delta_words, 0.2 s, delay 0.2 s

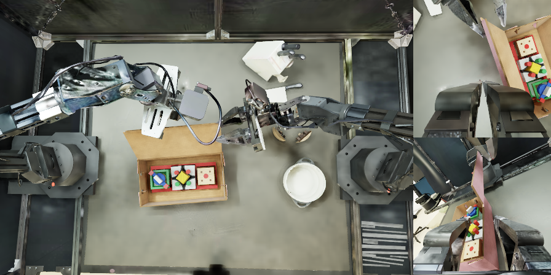R 9 687 84, -95 23 -20, -7 49 87, 35. L -83 629 125, 33 94 -9, -25 -1 -97, 0. Camera 860, -3 99 10, 100 3 0

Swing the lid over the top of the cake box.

R up 1 away 1 tipaway 0 close 35 L away 1 tipaway 0
